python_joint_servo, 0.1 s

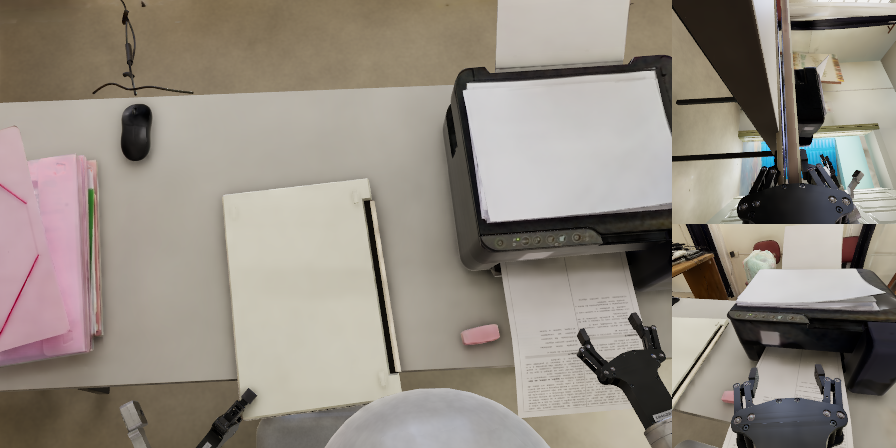R joints -68 9 34 -126 29 -6 35, 246 -325 191, 92 25 -30, 25 -97 -3, 71. L joints 37 25 7 -68 -77 22 -70, 185 198 12, 75 -66 0, 0 0 100, 23. Camera 103 60 1147, 31 -1 -95, -3 -100 0
right.servo_j([-1.182, 0.157, 0.591, -2.207, 0.509, -0.105, 0.606])
right.gripper.move(0.071)
left.servo_j([0.647, 0.438, 0.126, -1.180, -1.343, 0.387, -1.216])
left.gripper.move(0.023)

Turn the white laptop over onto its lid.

left.servo_j([0.646, 0.438, 0.129, -1.176, -1.340, 0.387, -1.220])
left.gripper.move(0.062)
